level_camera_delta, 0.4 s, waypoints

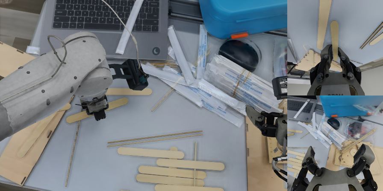R 270 879 334, -12 58 81, 99 0 14, 126. L -107 1011 367, 0 100 0, 36 0 -93, 15. Camera 1023, 0 93 37, 100 0 0

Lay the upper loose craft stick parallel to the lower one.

L499478501500500500493
